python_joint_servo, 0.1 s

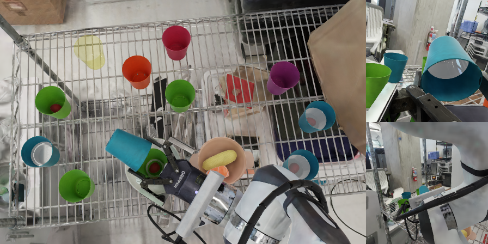R joints -29 55 14 -109 101 104 -1, 655 80 138, 58 82 3, 79 -57 24, 75. Camera 531 -2 855, 25 -2 -97, -8 -100 0
arm.servo_j([-0.503, 0.958, 0.253, -1.899, 1.771, 1.808, -0.009])
arm.gripper.move(0.075)

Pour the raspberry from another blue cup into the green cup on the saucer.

arm.servo_j([-0.414, 0.787, 0.245, -1.978, 1.773, 2.079, 0.084])
arm.gripper.move(0.035)
